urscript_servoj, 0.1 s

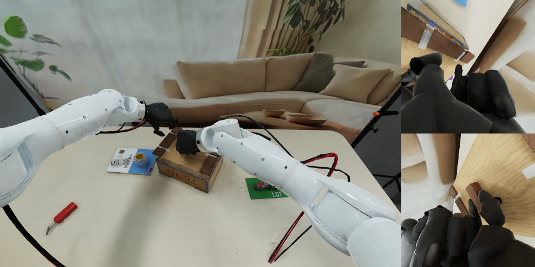R joints -37 -71 26 -70 -104 -36 -5, 576 40 151, 33 -4 -94, -42 -90 -10, 17, tips -2 -139 188, -2 -163 187, -20 -127 109, -5 -129 101, 11 -125 93. L joints 10 -59 8 -49 35 -37 6, 622 136 195, -13 -22 -97, 86 -52 0, 33, tips -27 115 191, -28 157 186, -33 122 110, -15 126 104, -3 128 97. Camera 82 -11 704, 72 1 -70, 0 -100 -1
servoj([-0.6471, -1.2436, 0.4624, -1.2246, -1.8219, -0.6231, -0.0930]) # right
rq_move(210) # right
set_thumb([-0.002, -0.139, 0.188]) # right
set_index([-0.002, -0.163, 0.187]) # right
set_middle([-0.020, -0.127, 0.109]) # right
set_ring([-0.005, -0.129, 0.101]) # right
set_little([0.011, -0.125, 0.093]) # right
servoj([0.1732, -1.0369, 0.1441, -0.8621, 0.6173, -0.6467, 0.1055]) # left
rq_move(166) # left
set_thumb([-0.027, 0.115, 0.191]) # left
set_index([-0.028, 0.157, 0.186]) # left
set_middle([-0.033, 0.122, 0.110]) # left
set_ring([-0.015, 0.126, 0.104]) # left
set_little([-0.003, 0.128, 0.097]) # left

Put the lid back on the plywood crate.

servoj([-0.6501, -1.2473, 0.4603, -1.2209, -1.8220, -0.6165, -0.0846]) # right
rq_move(255) # right
set_index([-0.002, -0.164, 0.187]) # right
set_little([0.011, -0.125, 0.092]) # right
rq_move(158) # left
set_thumb([-0.026, 0.115, 0.191]) # left
set_index([-0.027, 0.156, 0.186]) # left
